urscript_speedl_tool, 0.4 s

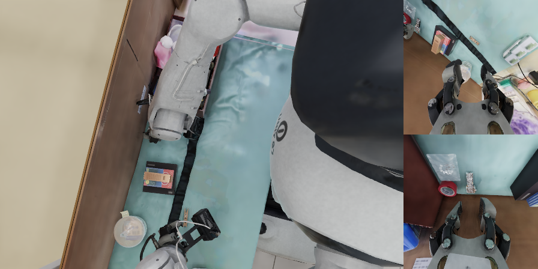R -152 1090 193, -29 96 6, -16 2 -99, 39. L -64 945 -115, 5 97 24, 51 18 -84, 40. Camera 1148, 0 99 16, 100 0 0

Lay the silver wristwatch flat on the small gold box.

speedl(in_tool([0.002, -0.002, 0.007, 0.00, 0.00, 0.00]), a=5) # right
rq_move(174) # right
speedl(in_tool([0.000, 0.000, 0.000, 0.00, 0.00, 0.00]), a=5) # left
rq_move(169) # left
